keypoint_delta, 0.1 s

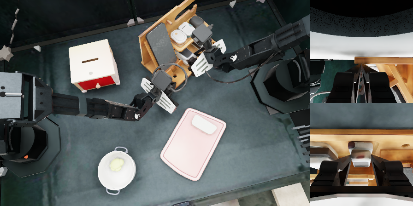R 110 623 385, -49 70 51, -72 0 -69, 36. L 41 642 286, 65 41 64, -70 1 71, 0. Camera 665, -4 95 32, 100 5 0

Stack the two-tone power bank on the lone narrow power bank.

R496500503493500493506499508 L491519499495511499495511499
